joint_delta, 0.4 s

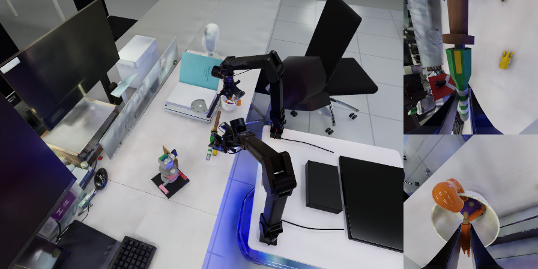R joints -16 104 82 -70 5 -160, 304 -413 74, -12 -9 -99, 58 80 -14, 14. L joints -59 98 68 -21 -41 42, 316 0 129, 76 -6 -65, -65 -11 -75, 18. Camera 201 627 1023, 16 -60 -79, -97 -26 0

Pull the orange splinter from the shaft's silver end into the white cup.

R499517464551514496486 L496522494553490610482
